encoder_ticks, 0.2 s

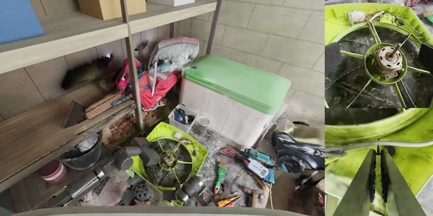R joints 114 -98 -128 -60 -4 68 39, 382 -87 49, 33 0 -94, 1 -100 1, 5. L joints -102 -96 135 -77 -13 40 12, 576 9 213, 46 -62 -64, -80 -60 0, 94. Torso joints 200. Base. Camera 58 2 1023, 74 0 -67, 0 -100 1
3342,936,591,1367,2007,2825,2496,5,888,953,3587,1169,1896,2506,2183,94,200,0,0,2048

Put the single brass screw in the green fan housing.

3345,936,591,1376,2008,2819,2496,0,888,953,3587,1169,1896,2506,2183,94,200,0,0,2048
